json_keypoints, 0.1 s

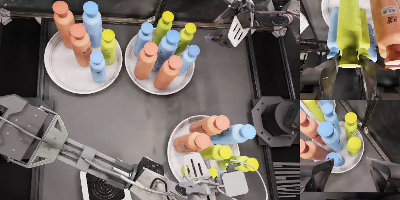R 254 -122 258, 31 46 -83, 83 -56 0, 65. L -168 -84 216, 14 -68 -72, 98 20 0, 33. Camera -109 192 846, 23 -18 -96, -5 -98 17
{"right": {"points": [216.4, -177.8, 357.4, 218.5, -98.5, 257.8, 289.0, -146.4, 257.6]}, "left": {"points": [-185.6, -3.1, 303.1, -142.3, -78.9, 216.6, -194.5, -89.8, 216.4]}}

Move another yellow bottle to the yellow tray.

{"right": {"points": [216.3, -178.0, 357.4, 218.3, -98.6, 257.7, 289.0, -146.7, 257.5]}, "left": {"points": [-179.6, -7.2, 293.7, -151.9, -87.7, 208.6, -171.4, -91.9, 208.6]}}
